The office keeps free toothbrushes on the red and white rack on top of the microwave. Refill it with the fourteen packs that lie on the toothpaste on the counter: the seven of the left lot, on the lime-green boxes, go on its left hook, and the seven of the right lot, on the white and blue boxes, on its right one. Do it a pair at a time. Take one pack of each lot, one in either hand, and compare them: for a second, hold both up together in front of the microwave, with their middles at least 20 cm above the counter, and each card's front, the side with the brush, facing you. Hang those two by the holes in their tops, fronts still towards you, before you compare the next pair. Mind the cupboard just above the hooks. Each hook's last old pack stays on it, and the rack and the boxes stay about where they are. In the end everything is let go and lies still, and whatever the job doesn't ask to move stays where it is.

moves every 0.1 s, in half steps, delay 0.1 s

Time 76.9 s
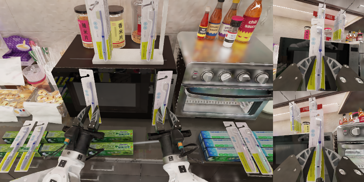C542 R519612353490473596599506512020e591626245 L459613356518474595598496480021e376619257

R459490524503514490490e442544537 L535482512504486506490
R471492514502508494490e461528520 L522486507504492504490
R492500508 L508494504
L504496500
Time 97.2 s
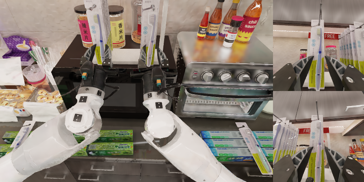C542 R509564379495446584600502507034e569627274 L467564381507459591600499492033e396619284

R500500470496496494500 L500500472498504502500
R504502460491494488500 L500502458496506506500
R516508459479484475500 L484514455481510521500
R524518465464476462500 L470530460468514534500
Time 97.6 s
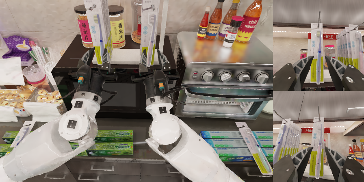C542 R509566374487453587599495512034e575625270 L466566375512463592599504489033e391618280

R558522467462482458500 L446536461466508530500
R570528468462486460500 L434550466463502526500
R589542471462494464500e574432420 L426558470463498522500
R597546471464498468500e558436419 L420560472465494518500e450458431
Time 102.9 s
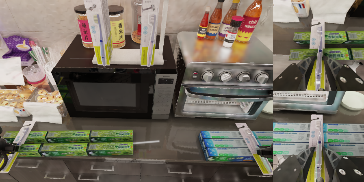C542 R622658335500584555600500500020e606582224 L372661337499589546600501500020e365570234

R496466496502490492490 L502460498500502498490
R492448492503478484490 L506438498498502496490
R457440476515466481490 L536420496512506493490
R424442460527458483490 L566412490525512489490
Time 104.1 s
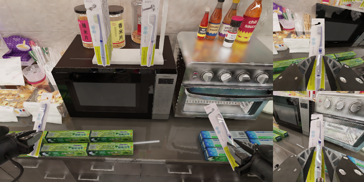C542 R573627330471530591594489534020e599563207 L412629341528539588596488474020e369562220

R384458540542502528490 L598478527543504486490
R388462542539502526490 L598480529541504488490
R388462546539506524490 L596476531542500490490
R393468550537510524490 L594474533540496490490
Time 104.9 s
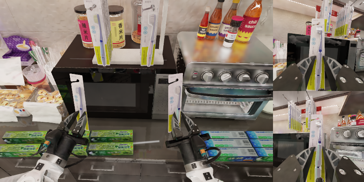C542 R531613349483471594598501518020e601608239 L449617353525482595596494474020e368603249

R410486541516518503490e406620571 L578466528518480503490
R430492534510518501490 L563472521510482503490e575586550
R455494524508512498490 L541480514506486504490e556558529
R469496514504506498490 L523488511502490502490
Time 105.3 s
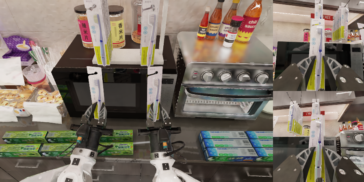C542 R512610356495459591600501506020e584630255 L465611358512472595599499488020e382624263

R490500509 L508494508
R494498500 L502496502
hold
hold
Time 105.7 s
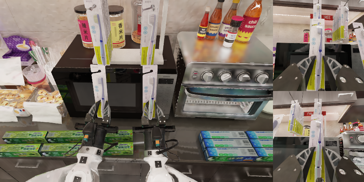C542 R510610357496459591600500504020e581632257 L466610359510471595599500490020e385627265

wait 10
R496484500502498498490 L496484502502504498490
R494466500504496498490 L494466504504506498490
R492426500512494497490 L490424505510510493490
R492396500518492497490 L488396503513516487490
R498376502520490501490 L494376498517512487490
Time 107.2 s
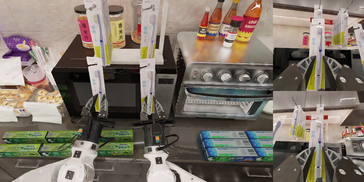C542 R508600357492454589600497508020e582630259 L464600360514467593599497484020e383623266

R502374504520490503490 L506376496517506489490
R506380508514494505490e497490516 L516384501512502493490e522504529
R507390514508496508490e489496519 L517394509506500500490e528506535
R505412514500496508490 L513412511502500504490
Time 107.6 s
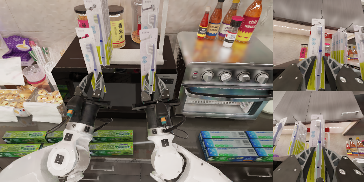C542 R509576359488445582599498513020e583625263 L465576361515458589598494481020e383620270

R503428514496498506490 L509430512500498506490
R500450508 L507456510498498506490
R498468504498498502490 L504472506
R500488504 L502490504
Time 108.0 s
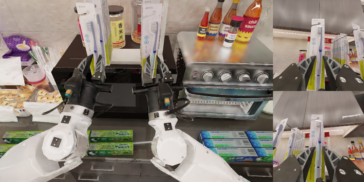C542 R509564361489446583599501514020e581623267 L466563363516458590598498482020e386618275

R500490500
hold
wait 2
R500498506 L502500504
R499500514 L501500510500498500490
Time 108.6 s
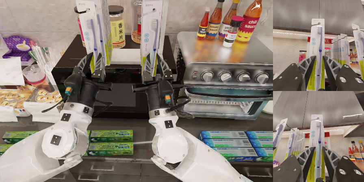C542 R509562362488446584599501515020e581622268 L466562363516459590598498482020e387617276

R501500520 L501500516
R501500520 L501500520
R501506520 L501506522
R501510522 L501510522
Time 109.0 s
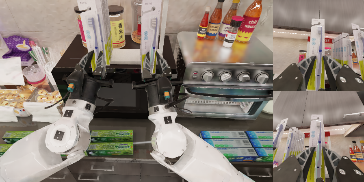C542 R509562365488446584599501515020e580622269 L466562367515459590599498483020e388618277

R502512528 L501512526
R500508532 L502508530
R500506532502508500490 L500504530500492500490
R500502530502514500490 L502502530500486500490
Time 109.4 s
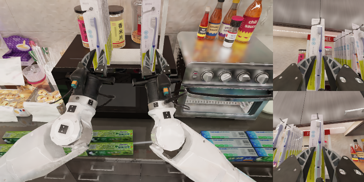C542 R509564371489446584599502514020e578622271 L466564372514459590599498484020e390618279

R497504524500512500490 L505502522500488500490
R499502516500510500490 L503502516500492502490
R498504508 L500500508
R498502502
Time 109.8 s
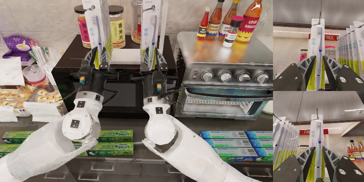C542 R509564375496446584600502506020e573623275 L467564376507458591600499491020e395619282

hold
hold
R500502502500500500514 L500500500500500500515
R500502500500500500515 L500500500500500500515
R500500500500500500512 L500500500500500500512
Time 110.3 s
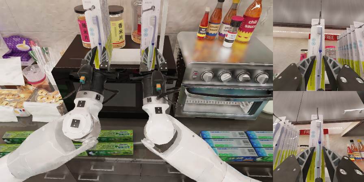C542 R509564375496446584600502505032e573623275 L467564377507458591600499491032e395619283

hold
hold
hold
hold
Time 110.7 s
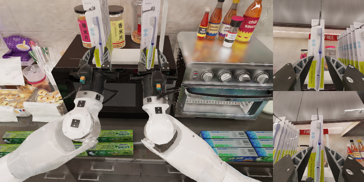C542 R509564375496446584600502505034e573623275 L467564377507458591600499491033e395619282

R500500492 L500502492
R499500484 L499502484
R500510462 L498510462
R503522446 L495518442
R506550454 L493546452
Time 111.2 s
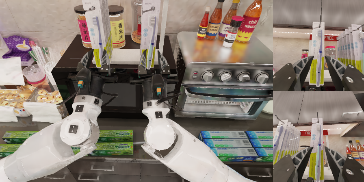C542 R509565369497445584600502505034e574624273 L466565371507458591600499492033e393620280

R512570469 L490566470
R511562483 L491558482
R505538488e505518476 L493534484e493516478
R504514492e499514486 L498512492e499514488
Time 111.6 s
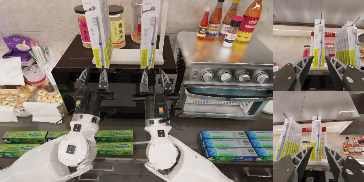C542 R511576363496446584600502506034e578627266 L464576365507459591600499492033e389622274

R504506500 L500504498
hold
hold
hold
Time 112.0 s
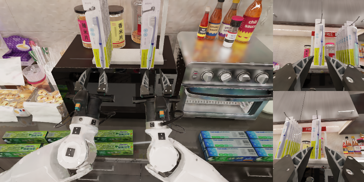C542 R511577363496446584600501506034e578629265 L464577365507459591600499492033e388624273

hold
hold
hold
hold
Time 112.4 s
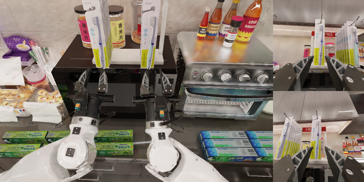C542 R511577363496446584600502506034e578629265 L464577365507458591600499492033e388624273

hold
hold
hold
hold
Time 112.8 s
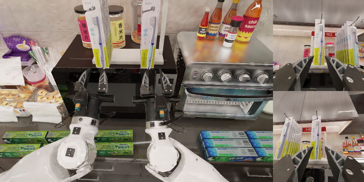C542 R511577363496446584600502506034e578629265 L464577365507458591600499492033e388624273

hold
hold
hold
hold
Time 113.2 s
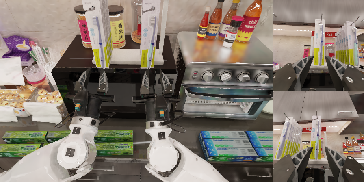C542 R511577363496446584600502506034e578629265 L464577365507458591600499492033e388624273

done
